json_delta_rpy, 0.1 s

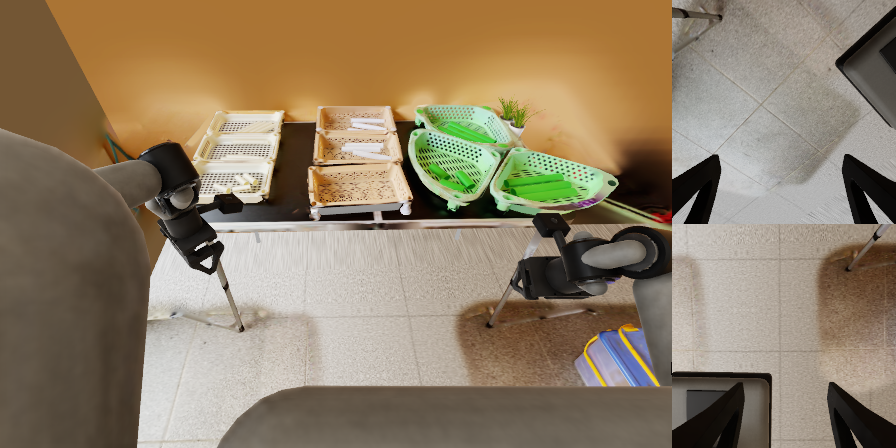R 416 -306 153, 42 2 -91, 2 -100 -1, 52. L 475 329 157, 1 0 -100, -71 -70 -1, 77. Base. Camera 64 60 677, 70 0 -72, 0 -100 0

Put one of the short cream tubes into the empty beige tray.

{"left": {"grip": 0.86}, "base": {"forward": 4.9, "left": -0.1, "turn_left": 0.0}}
